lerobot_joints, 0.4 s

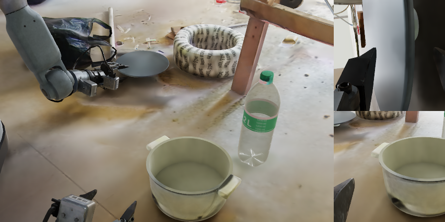R joints -84 49 30 76 33 28 -67, 333 -243 229, 46 86 -21, 88 -47 0, 74. L joints 52 -53 47 -45 -30 18 -66, 385 550 36, 74 62 -25, -19 -16 -97, 41. Camera 359 -701 721, 12 81 -57, 99 -14 0
{"right_j1.pos": -83.7, "right_j2.pos": 48.6, "right_j3.pos": 30.2, "right_j4.pos": 76.4, "right_j5.pos": 33.3, "right_j6.pos": 28.2, "right_j7.pos": -66.7, "right_grip.pos": 73, "left_j1.pos": 52.1, "left_j2.pos": -52.6, "left_j3.pos": 47.3, "left_j4.pos": -45.4, "left_j5.pos": -30.0, "left_j6.pos": 18.4, "left_j7.pos": -65.7, "left_grip.pos": 41}

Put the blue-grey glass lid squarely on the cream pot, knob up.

{"right_j1.pos": -83.7, "right_j2.pos": 48.6, "right_j3.pos": 30.2, "right_j4.pos": 76.4, "right_j5.pos": 33.3, "right_j6.pos": 28.2, "right_j7.pos": -66.7, "right_grip.pos": 74, "left_j1.pos": 50.9, "left_j2.pos": -53.6, "left_j3.pos": 44.9, "left_j4.pos": -40.9, "left_j5.pos": -27.1, "left_j6.pos": 16.9, "left_j7.pos": -62.0, "left_grip.pos": 20}
